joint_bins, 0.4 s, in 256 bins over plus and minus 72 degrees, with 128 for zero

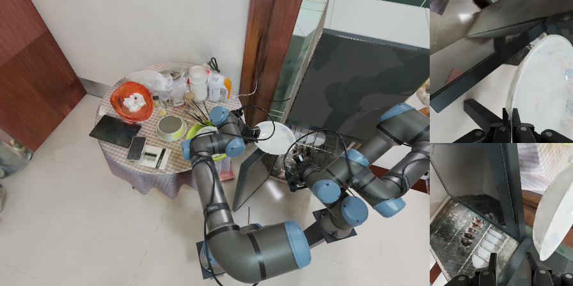R joints 20 -52 -121 -130 54 23, 238 -116 844, 71 -18 -68, 71 23 67, 34. L joints -89 -76 -112 -83 54 0, 390 25 839, 3 -61 -80, 3 -80 61, 4. Camera -169 366 1786, 53 -14 -84, -25 -97 1

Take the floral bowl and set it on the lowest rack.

128 128 128 128 128 128 99 128 123 120 134 118 141 0
